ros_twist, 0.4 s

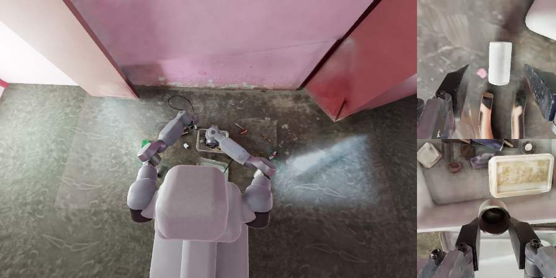R 389 -42 133, 0 1 -100, -13 -99 -1, 28. L 589 123 66, 22 -10 -97, -91 -37 -17, 53. Camera 40 -36 1433, 30 2 -95, 4 -100 -1

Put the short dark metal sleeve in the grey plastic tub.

right_twist: {linear: {x: 0.028, y: 0.052, z: -0.156}, angular: {x: -0.01, y: 0.00, z: 0.11}}
right_gripper: {position: 0.000}
left_twist: {linear: {x: 0.000, y: 0.000, z: 0.000}, angular: {x: 0.00, y: 0.00, z: 0.00}}
left_gripper: {position: 0.052}
